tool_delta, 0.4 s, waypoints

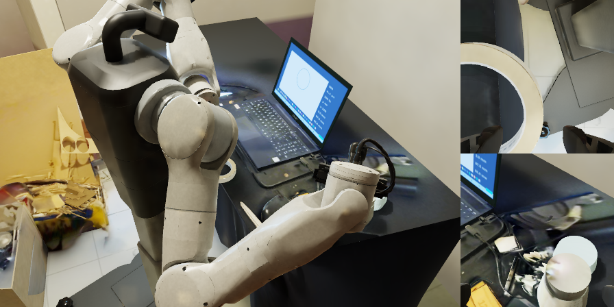R 266 600 569, 32 59 75, 93 -2 -38, 82. L -77 793 825, 0 100 0, -92 0 -39, 37. Camera 853, 0 68 74, 100 0 0

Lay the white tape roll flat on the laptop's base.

L502501542500500500501
